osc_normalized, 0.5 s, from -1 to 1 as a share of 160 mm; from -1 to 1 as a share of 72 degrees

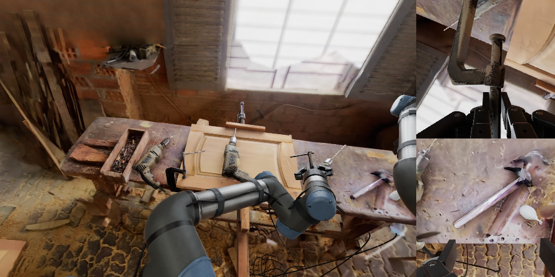R 536 -863 291, 5 -1 -100, -10 -99 0, 88. L 446 -425 296, 82 -33 -46, 11 89 -45, 14. Camera -111 2 995, 70 -1 -71, 2 -100 3

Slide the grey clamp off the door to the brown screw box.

[0.000, 0.000, 0.000, 0.000, 0.000, 0.000, -1.00, 0.492, 0.671, 0.071, -0.325, 0.195, 0.306, 1.00]
